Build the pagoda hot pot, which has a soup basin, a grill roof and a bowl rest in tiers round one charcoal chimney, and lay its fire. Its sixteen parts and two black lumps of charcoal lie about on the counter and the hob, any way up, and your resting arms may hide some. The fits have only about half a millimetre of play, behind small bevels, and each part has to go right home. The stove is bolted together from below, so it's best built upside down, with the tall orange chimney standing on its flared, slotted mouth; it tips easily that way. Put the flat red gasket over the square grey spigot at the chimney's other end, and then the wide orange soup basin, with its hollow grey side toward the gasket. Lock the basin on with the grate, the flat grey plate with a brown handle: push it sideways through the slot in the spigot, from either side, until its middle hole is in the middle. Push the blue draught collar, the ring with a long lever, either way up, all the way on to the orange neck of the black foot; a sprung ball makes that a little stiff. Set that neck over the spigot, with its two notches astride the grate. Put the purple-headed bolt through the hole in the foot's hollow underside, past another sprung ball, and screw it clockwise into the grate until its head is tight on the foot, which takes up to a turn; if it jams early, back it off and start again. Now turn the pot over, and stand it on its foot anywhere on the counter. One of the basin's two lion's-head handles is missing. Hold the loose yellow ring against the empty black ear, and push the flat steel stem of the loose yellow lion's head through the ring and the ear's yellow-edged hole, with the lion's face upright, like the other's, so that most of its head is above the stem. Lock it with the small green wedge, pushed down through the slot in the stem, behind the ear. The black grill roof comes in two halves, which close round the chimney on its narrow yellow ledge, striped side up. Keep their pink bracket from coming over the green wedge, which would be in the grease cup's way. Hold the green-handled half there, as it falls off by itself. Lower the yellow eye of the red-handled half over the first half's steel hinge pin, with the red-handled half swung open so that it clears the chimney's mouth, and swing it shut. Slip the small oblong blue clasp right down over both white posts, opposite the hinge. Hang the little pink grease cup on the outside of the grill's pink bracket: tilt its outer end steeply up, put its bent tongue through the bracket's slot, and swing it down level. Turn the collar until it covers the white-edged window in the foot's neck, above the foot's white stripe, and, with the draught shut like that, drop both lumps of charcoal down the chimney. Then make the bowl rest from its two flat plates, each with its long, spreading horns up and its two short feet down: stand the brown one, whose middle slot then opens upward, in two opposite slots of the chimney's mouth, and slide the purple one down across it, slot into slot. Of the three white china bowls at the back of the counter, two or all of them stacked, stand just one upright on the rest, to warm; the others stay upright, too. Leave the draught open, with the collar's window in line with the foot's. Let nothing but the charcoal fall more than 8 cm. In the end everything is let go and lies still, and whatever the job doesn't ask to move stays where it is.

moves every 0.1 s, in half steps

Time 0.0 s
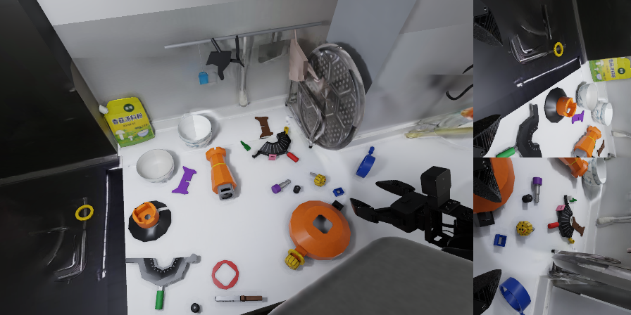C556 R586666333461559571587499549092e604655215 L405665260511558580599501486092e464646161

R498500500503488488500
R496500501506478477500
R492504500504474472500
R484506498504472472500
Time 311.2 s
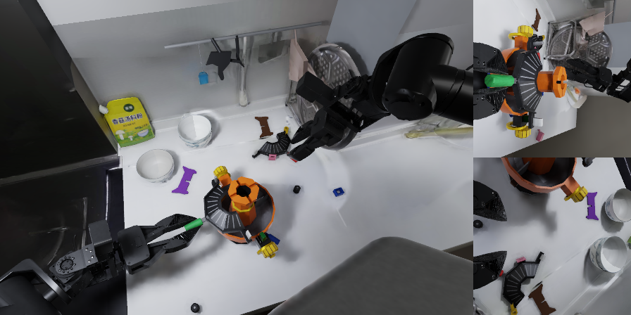C556 R539652357457588517533498594044e625575296 L478654305585526546548500412017e397586214

R508522510495508497500
R509526514495512495500
R511530515495512495500
R509528514495512497500
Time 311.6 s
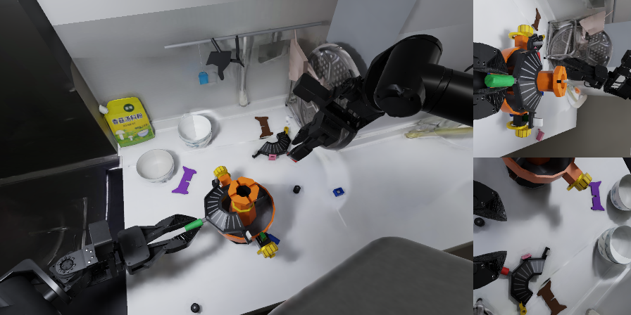C556 R541656360460590517541500591044e622576298 L478654305585526546548499412017e397586213

R511528515495512497500
R509526512495512495500
R511526515495512495500
R508526516495512497500
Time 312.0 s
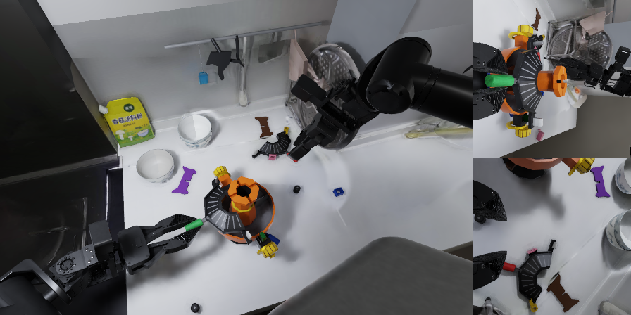C556 R543661363464592517548502587044e619578300 L478654305585526546548499412017e397586213

R511526515495514497500
R511528515495514495500
R510526517495514495500
R506518510497510497500
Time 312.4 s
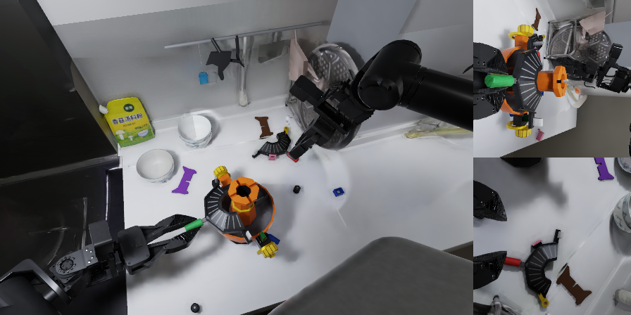C556 R545665366468593517557504582044e615579302 L478654305585526546548499412017e397586213

R508518510497512497500
R509522514497514495500
R510526517495516495500
R509526514495516497500
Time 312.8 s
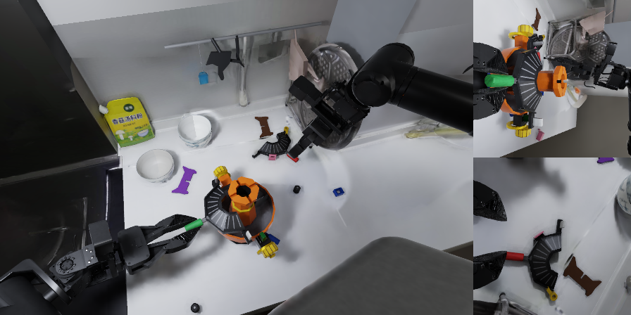C556 R546669369472594518565505576044e612581304 L478654305585526546548499412017e397586213

R509522512497514497500
R510520511497512495500
R507518512497512495500
R505516512497512497500
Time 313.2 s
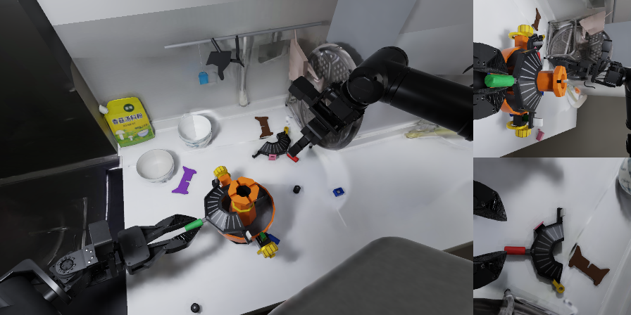C556 R548672371476595518572505569044e609583305 L478654305585526546548499412017e397586213

R506516510497512497500
R506514508497510497500
R505512505499508498500
R506512508499508498500
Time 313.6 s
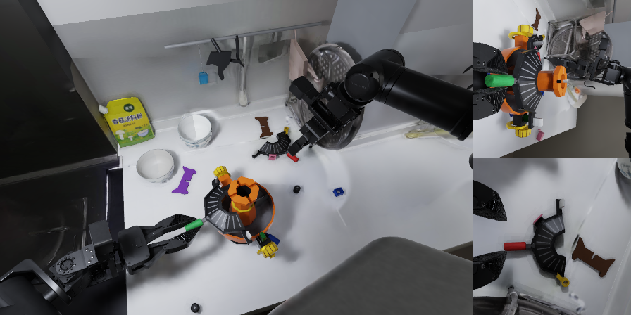C556 R549674373479596518577505564044e606584306 L478654305585526546548499412017e397586213

R503510505499506498500
R503508505499506498500
R503508503499506498500
R505510505499506498500
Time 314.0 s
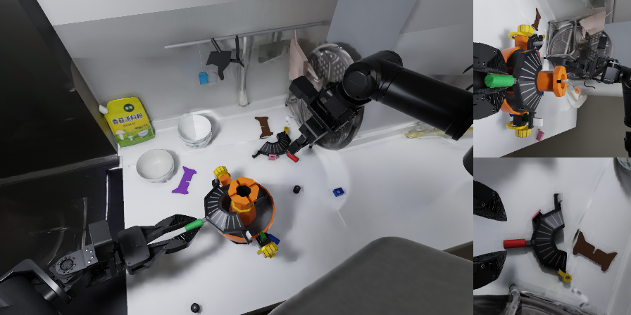C556 R550675374481596518579504561044e604584306 L478654305585526546548499412017e397586213

R505510505499506498500
R505510505499508498500
R503508503499506498500
R503508503499506498500
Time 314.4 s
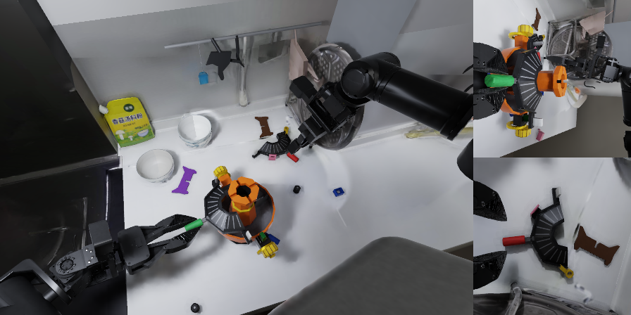C556 R551676375483597518582504557044e603585307 L478654305585526546548499412017e397586213

R503508505499506498500
R505510505499506498500
R505510503499506498500
R505510503499508498500
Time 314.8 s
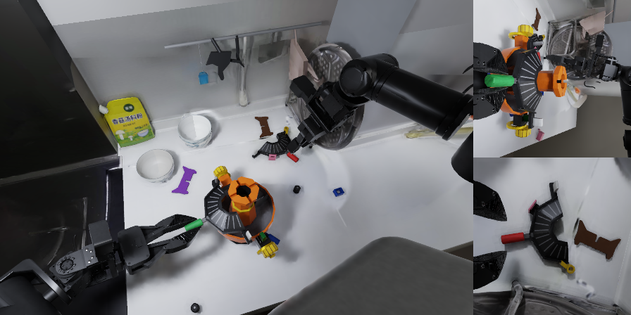C556 R551677376485597518585504553044e601586307 L478654305585526546548499412017e397586213

R503508503499506498500
R501506502
R500504500
R500504498
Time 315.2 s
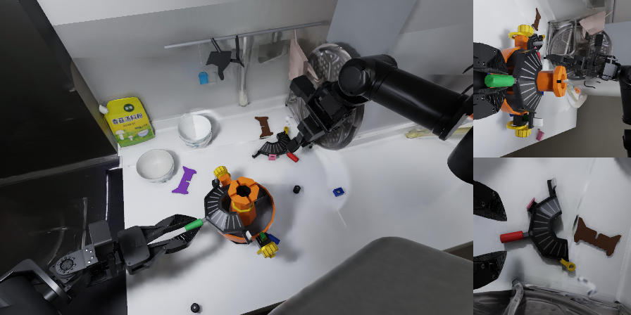C556 R551678377485597518586504551044e599586308 L478654305585526546548499412017e397586213

R502504499
R502504499
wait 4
R497522503
R494540507
R496534501
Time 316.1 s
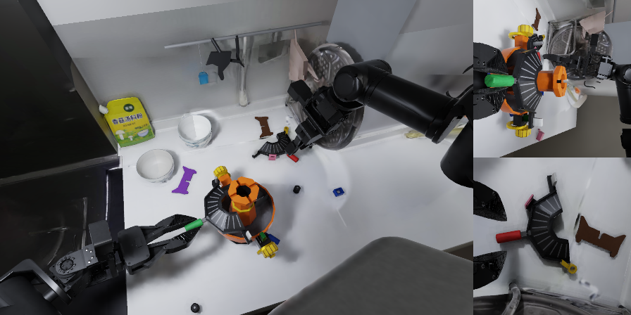C556 R551683377486597518586503551044e598588308 L478654305585526546548499412017e397586213

R497526503
R496524507
R495524503
R495520503
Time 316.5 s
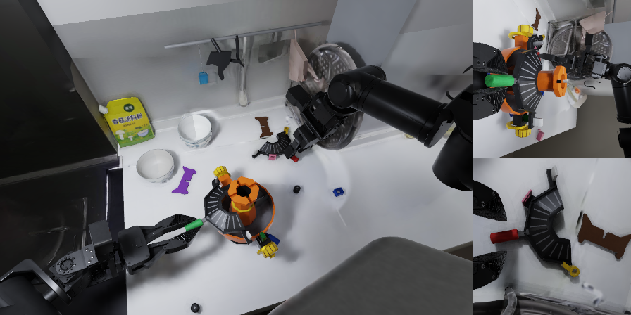C556 R551688378486597518586503551044e595591308 L478654305585526546548499412017e397586213

R495516503
R497514503
R497512503
R497510503
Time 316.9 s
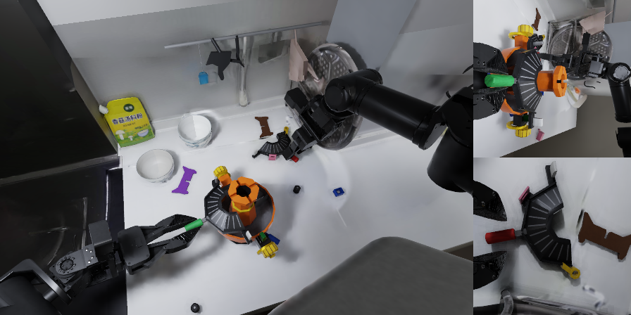C556 R550690378486597518586503551044e594592308 L478654305585526546548499412017e397586213

R497510503
R497508503
R498504501500500502460
R498502501500500502460
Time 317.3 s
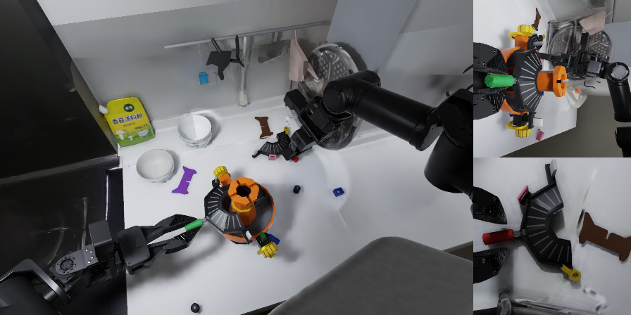C556 R550692379486597517586504551026e593593308 L478654305585526546548499412017e397586213

R500500502502500500467
R500500502502500500483
R500500502500500500484
R500500502500502500484
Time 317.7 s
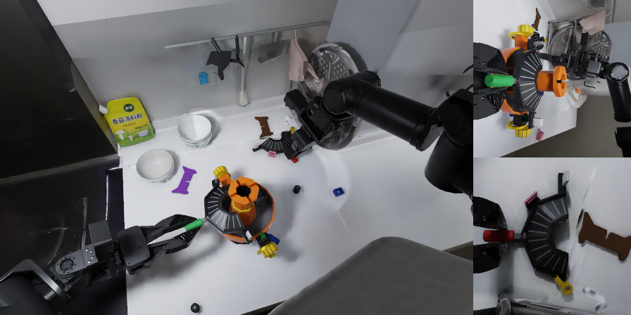C556 R550692379486597518586503551017e593593308 L478654305585526546548499412017e397586213

R500500500500500500484
hold
hold
hold
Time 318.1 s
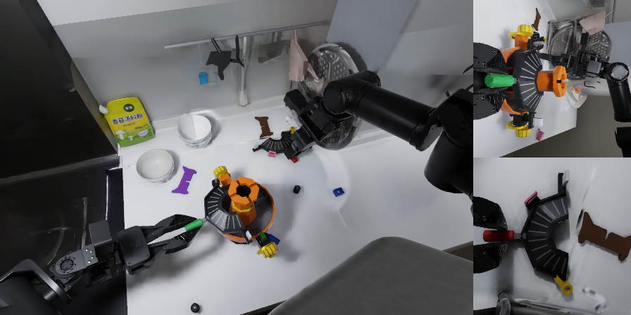C556 R550692379486597518586503551017e594593308 L478654305585526546548499412017e397586213

hold
R493474488
R485448476
R475432476
R473430475
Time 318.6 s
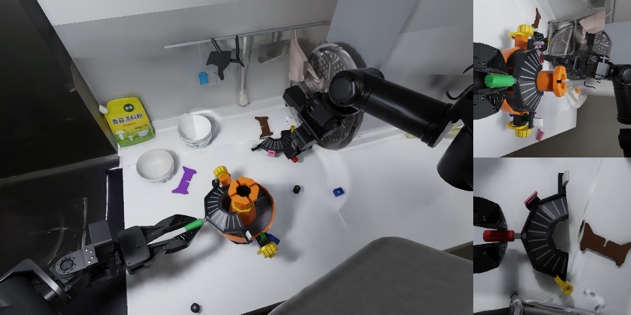C556 R547683373487598517586503551017e598590308 L478654305585526546548499412017e397586213

R483458484
R492482498
R498494501
R498494501
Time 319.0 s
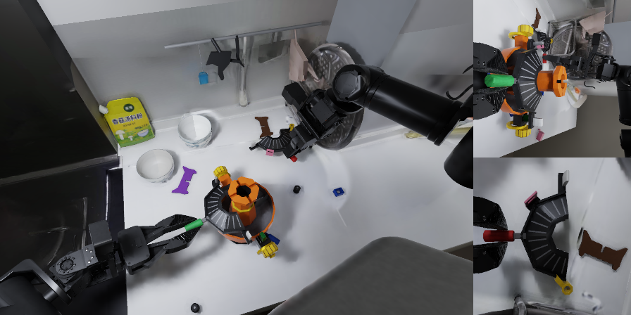C556 R546680372486597517586503551017e600589307 L478654305585526546548499412017e397586213

R498496501
R500496502
hold
hold
hold
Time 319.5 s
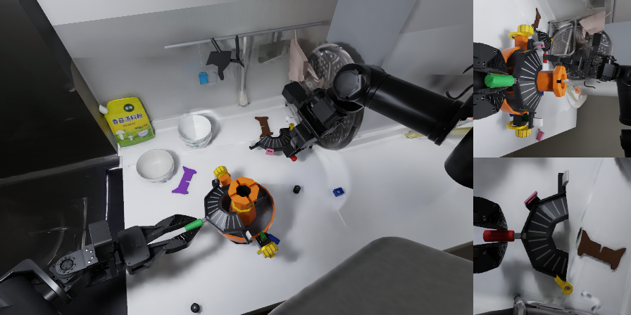C556 R546680372486597517586503551017e600589307 L478654305585526546548499412017e397586214

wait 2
L507502504
L513502507
L515502508
L513502507
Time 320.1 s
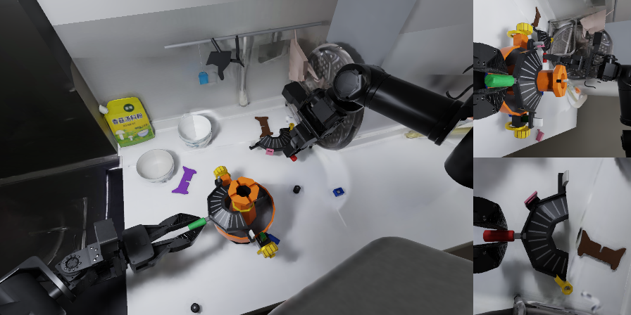C556 R546679372486597517586503551017e600589307 L481655306585526546548499412017e398586216

L511502507
L509502506
L508502508
L506502508
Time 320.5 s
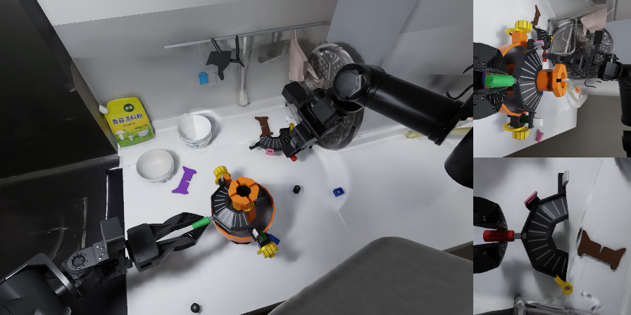C556 R546679372486597517586503551017e600589307 L483655307585526546548499412017e398586218

L505500505
L505500505
L505500505
L507500506
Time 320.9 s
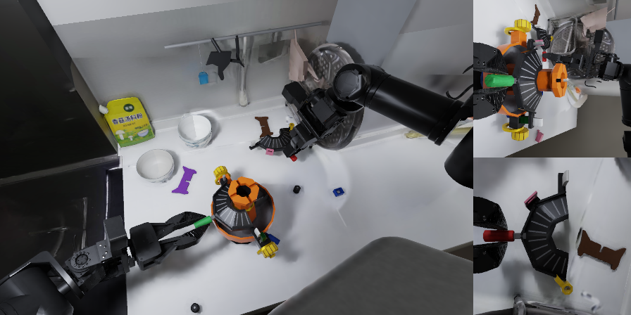C556 R546679372486597517586503551017e600589307 L484656307585526546548499412017e398585220

L507502506
L507502506
L506502508
L506500508
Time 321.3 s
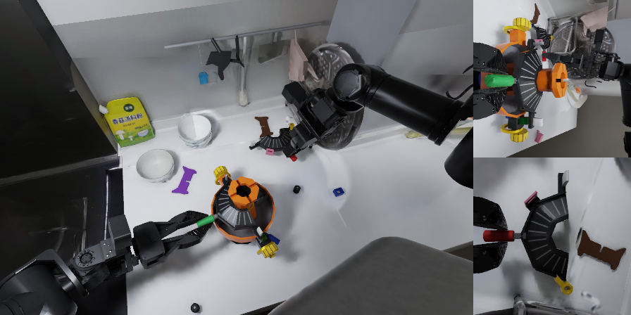C556 R546679372486597517586503551017e600589307 L485656308585526546548499412017e399586222

L505502505
L503506503
L501504502
hold
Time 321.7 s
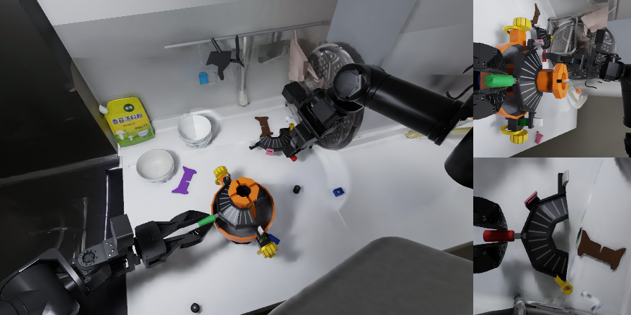C556 R546679372486597517586503551017e600588307 L486657309585526546548499412017e399586223

hold
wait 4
R498496500500486498490
R498492500499470494490
R492482498499462494490
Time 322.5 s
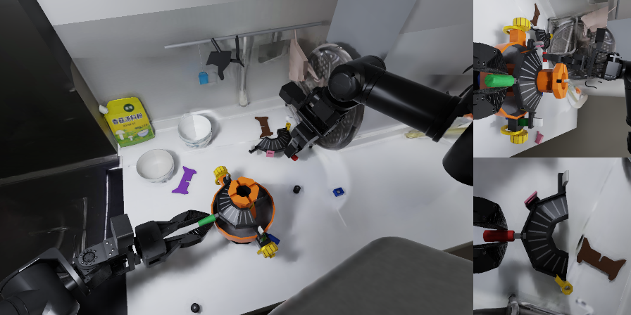C556 R546678372485598515578502563017e598586308 L486657309585526546548499412017e399586223

R490476498499462494490
R493472496499464494490
R489468493499464494490
R487462493501462494490
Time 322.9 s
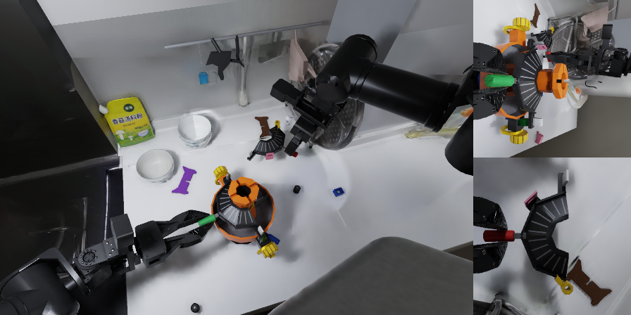C556 R544672370485598510558501582017e595579308 L486657309585526546548499412017e399586223

R485458492501462494490
R484454488499462496490
R482452488499462496490
R482452490501462496490
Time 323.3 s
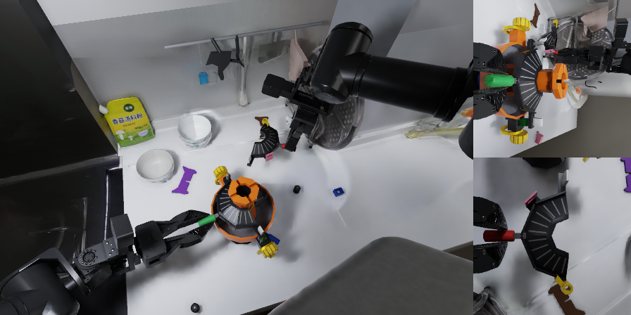C556 R540663368485599505533501594017e594571307 L486657309585526546548499412017e399586223

R480452487501462496490
R481454485501464496490
R479454485500464498490
R479456483499462498490
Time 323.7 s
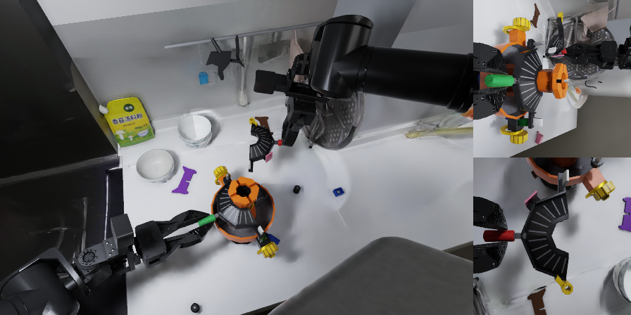C556 R535653364486599500506501600017e594564306 L486657309585526546548499412017e399586223

R479458483499462498490
R479462483500462500490
R479466483500464500490
R483472484498464500490
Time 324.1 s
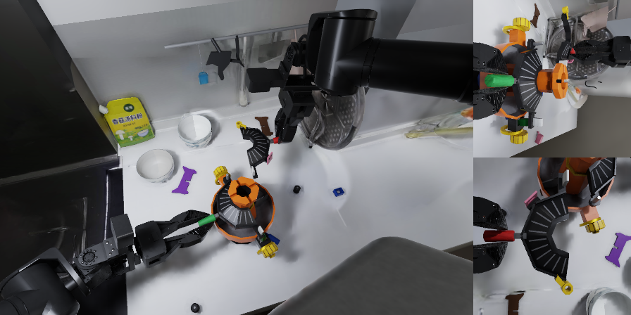C556 R530645360486599495479502598017e594560304 L486657309585526546548499412017e399586223

R481476483498464500490
R484482482500464502490
R484484482500464502490
R488492481498464501490
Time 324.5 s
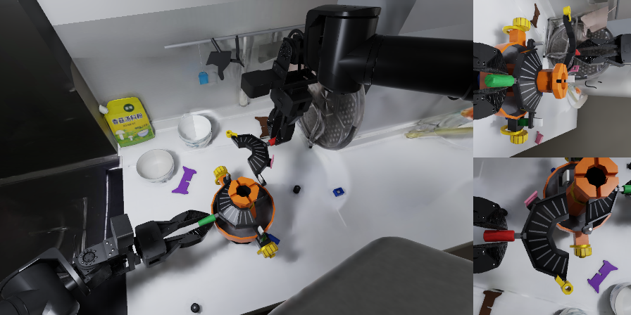C556 R527641356487599491453502588017e595559304 L486657309585526546548499412017e399586223

R488496483497464503490
R492504482497464503490
R496510481499464504490
R497516479499466504490
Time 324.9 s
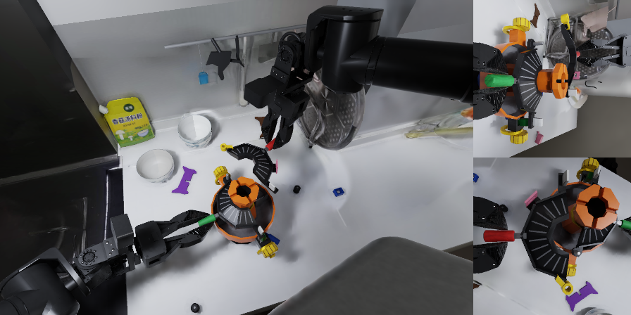C556 R525641352487598487431501572017e595561305 L486657309585526546548499412017e399586223

R500518482497470503490
R501514486498478501490
R504512493498486501490
R502512490498488501490
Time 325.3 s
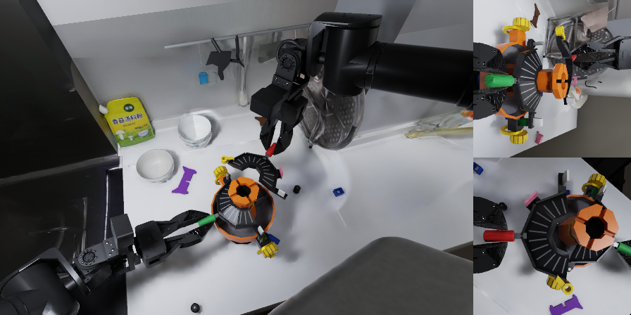C556 R524644349488598483420500560017e596564305 L486657309585526546548499412017e399586223

R504514491500488502490
R502512490500488502490
R502510492498488501490
R502510492498488501490
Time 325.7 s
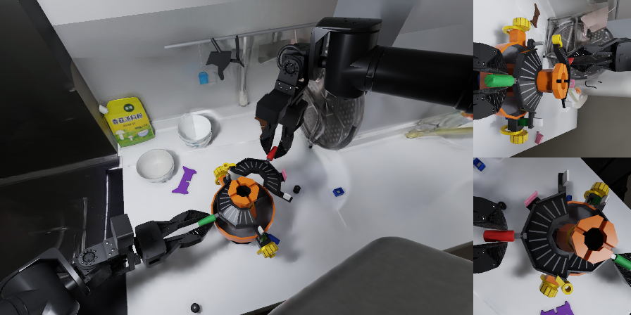C556 R525645348488598482415500553017e597565306 L486657309585526546548499412017e399586223

R503508497
R500506498
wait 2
R502506499
R502508500
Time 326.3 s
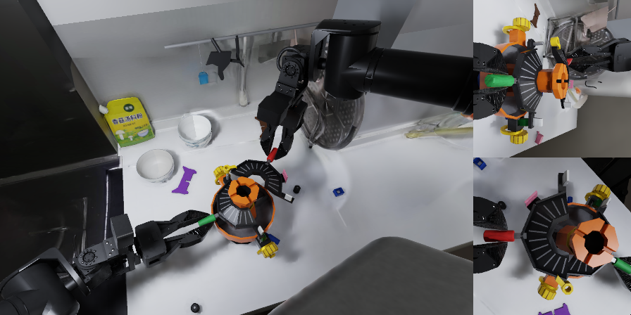C556 R525646347488597481414500552017e597566306 L486657309585526546548499412017e399586223

R500510500
R500512500
R500512500
R500512500
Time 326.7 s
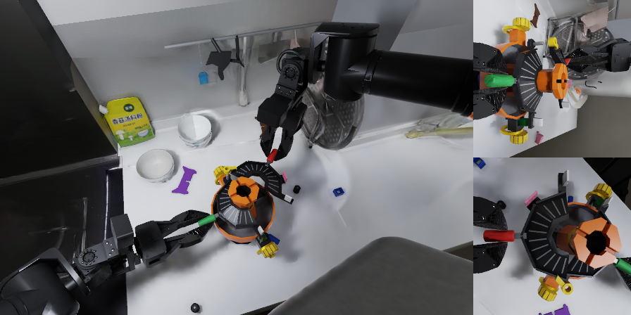C556 R525648348488597481414499552017e597567306 L486657309585526546548499412017e399586223

R500512500
R502510500
R502506500
hold
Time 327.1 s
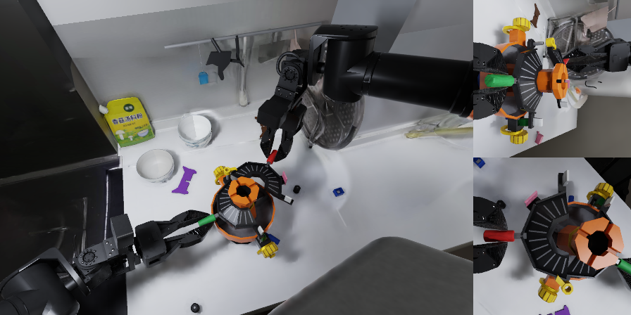C556 R525649348488597481414500552017e597567306 L486657309585526546548499412017e399586223

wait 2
R500508498
R499510498
R501510496
R500510498
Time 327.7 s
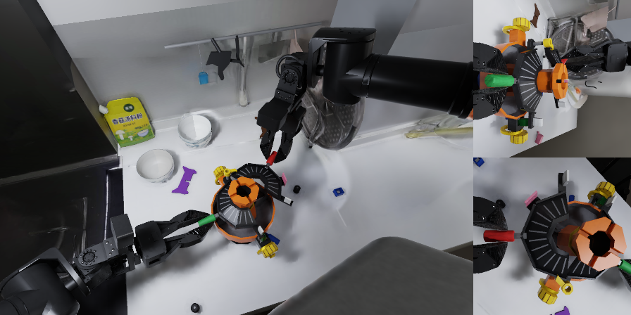C556 R525650347488597481414499551017e597568306 L486657309585526546548499412017e399586223

R500510500
R500510500
R500508500
R500508500
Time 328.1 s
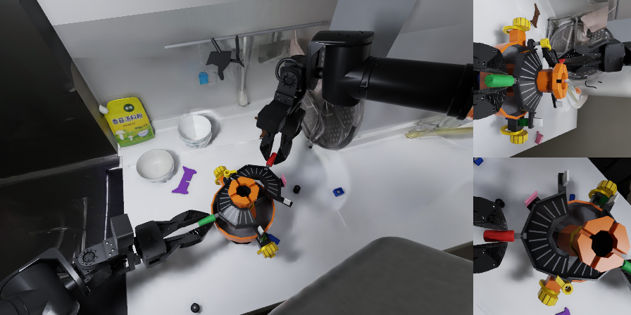C556 R525652347488597481414500552017e597569306 L486657309585526546548499412017e399586223

R500506498
hold
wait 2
R500506500
R500512500
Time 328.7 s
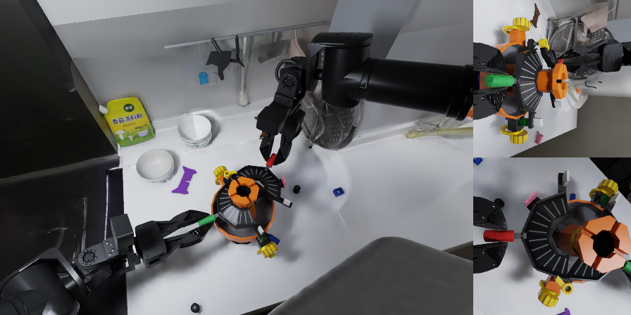C556 R525653347488597481414500552017e596569307 L486657309585526546548499412017e399586223

R500514500
R500512500
R500510500
R500512500
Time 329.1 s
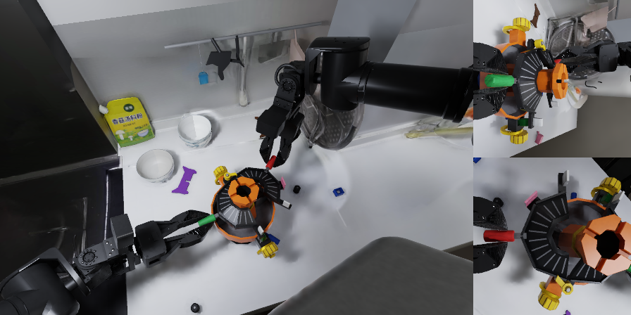C556 R525656347488597481414500552017e596570307 L486657309585526546548499412017e399586223

R500508500
hold
hold
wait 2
R503500486500514500490
